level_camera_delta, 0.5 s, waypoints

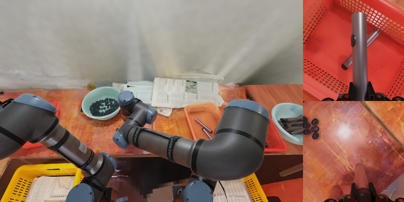R -119 833 457, 0 100 1, 73 0 -68, 23. L -813 821 493, 13 98 13, 71 0 -70, 23. Camera 964, 0 77 64, 100 0 0

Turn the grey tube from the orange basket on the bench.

R500504499499477500520 L499482500500487500478
